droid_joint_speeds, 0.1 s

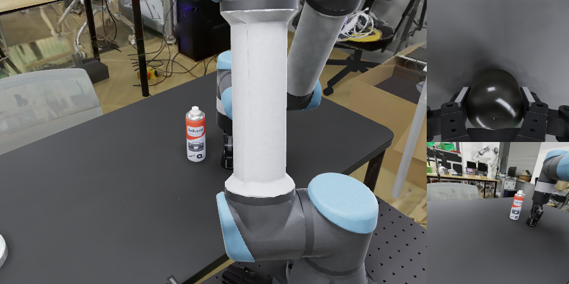R joints -211 -69 130 -151 -90 99, 447 -113 27, 0 0 -100, -76 65 0, 48. Camera -311 490 776, 66 -47 -59, -58 -81 0

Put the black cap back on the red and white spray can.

[-0.01, -0.21, -0.02, 0.23, 0.00, -0.03, 0.91]
